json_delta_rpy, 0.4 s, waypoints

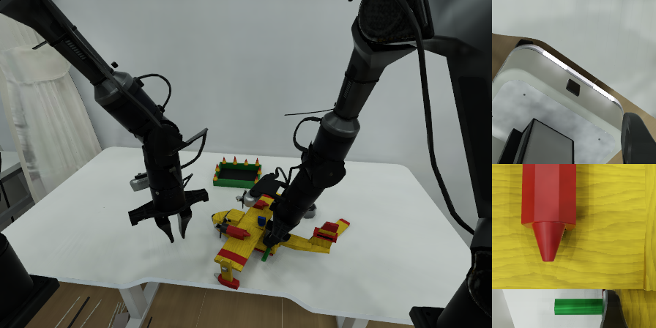R 248 -72 64, 11 35 -93, 95 -32 -1, 44. L 178 124 119, -1 -1 -100, 58 -82 0, 18. Camera -175 -57 511, 85 9 -52, 11 -99 0

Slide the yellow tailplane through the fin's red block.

{"right": {"position": {"x": 7.1, "y": 5.8, "z": -8.3}, "rotation": {"roll": 1.6, "pitch": -0.9, "yaw": 0.1}, "grip": 0.00}}
